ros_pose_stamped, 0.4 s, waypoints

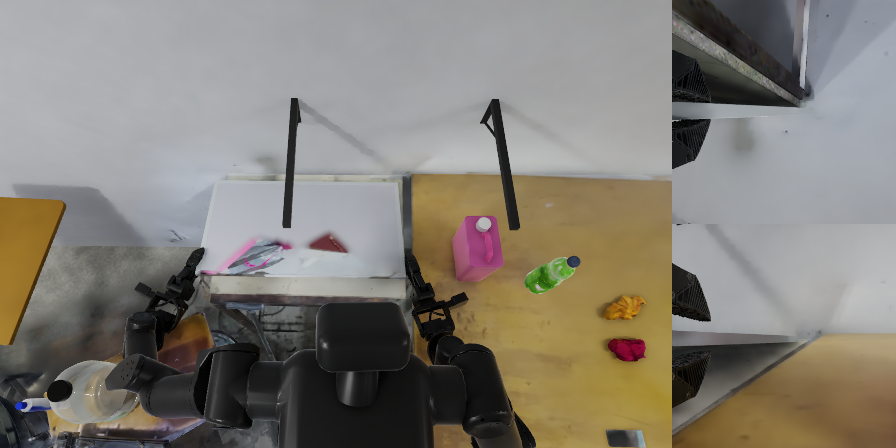R 416 -183 43, 94 29 -16, -17 0 -99, 28. L 426 487 41, 93 -34 -17, 18 0 98, 13. Camera -2 25 1338, 38 2 -92, 2 -100 -1
right_pose: {position: {x: 0.4161, y: -0.1830, z: 0.0427}, orientation: {x: -0.601, y: 0.470, z: -0.372, w: 0.528}}
right_gripper: {position: 0.0279}
left_pose: {position: {x: 0.4264, y: 0.4874, z: 0.0407}, orientation: {x: 0.614, y: 0.457, z: 0.353, w: 0.538}}
left_gripper: {position: 0.0131}

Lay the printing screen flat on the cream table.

right_pose: {position: {x: 0.4059, y: -0.1999, z: 0.0527}, orientation: {x: -0.602, y: 0.470, z: -0.372, w: 0.528}}
right_gripper: {position: 0.0357}
left_pose: {position: {x: 0.4257, y: 0.4874, z: 0.0310}, orientation: {x: 0.626, y: 0.448, z: 0.361, w: 0.526}}
left_gripper: {position: 0.0000}
